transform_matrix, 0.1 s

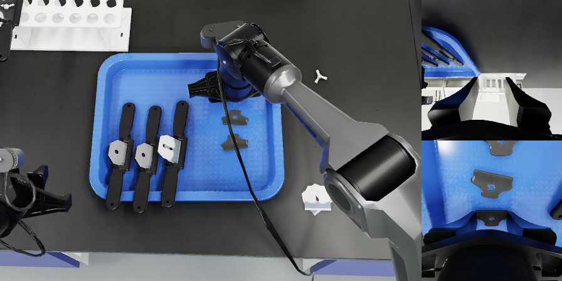R 402 -35 18, 16 3 -99, -17 99 0, 42. L 217 280 117, 72 -8 -69, 10 100 -2, 38. Camera -3 0 846, 35 0 -94, 1 -100 0
right matrix: -0.972 -0.166 0.165 0.402 -0.164 0.986 0.026 -0.035 -0.167 -0.001 -0.986 0.018; gripper: 0.042
left matrix: -0.690 0.096 0.717 0.217 0.055 0.995 -0.080 0.280 -0.721 -0.016 -0.692 0.117; gripper: 0.038

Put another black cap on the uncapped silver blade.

right matrix: -0.962 -0.206 0.178 0.400 -0.199 0.978 0.054 -0.031 -0.186 0.017 -0.982 0.034; gripper: 0.037
left matrix: -0.691 0.096 0.717 0.217 0.055 0.995 -0.080 0.280 -0.721 -0.016 -0.693 0.117; gripper: 0.039
